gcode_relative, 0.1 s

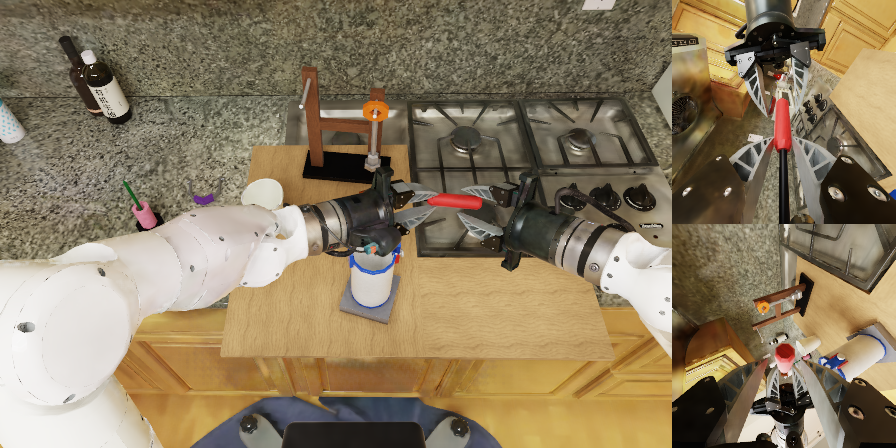R 438 -171 291, 66 67 -34, -48 3 -88, 43. L 453 -118 281, 39 -90 -20, -35 5 -94, 21. Camera -3 -2 877, 57 4 -82, 3 -100 -3

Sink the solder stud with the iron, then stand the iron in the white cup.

T1 G91 G1 X2.1 Y1.9 Z-1.3 A0.0 B0.0 C0.0 S43.1
T2 G91 G1 X0.0 Y0.0 Z0.0 A0.0 B0.0 C0.0 S0.0
